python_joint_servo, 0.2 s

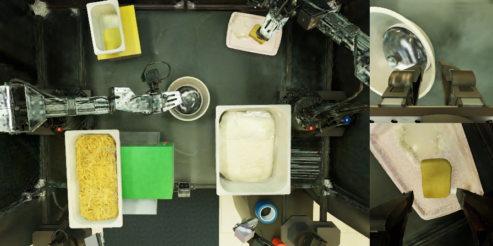R joints -65 7 26 5 52 -32, 323 -303 81, 4 9 -100, 81 -58 -2, 62. L joints 5 10 24 3 42 -102, 36 62 69, 6 -21 -98, -24 94 -22, 21. Camera 0 -1 871, -5 0 -100, 0 -100 0
right.servo_j([-1.140, 0.123, 0.451, 0.095, 0.909, -0.566])
right.gripper.move(0.062)
left.servo_j([0.084, 0.178, 0.421, 0.052, 0.741, -1.786])
left.gripper.move(0.021)

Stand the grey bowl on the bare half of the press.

left.servo_j([0.095, 0.179, 0.436, 0.046, 0.735, -1.774])
left.gripper.move(0.020)
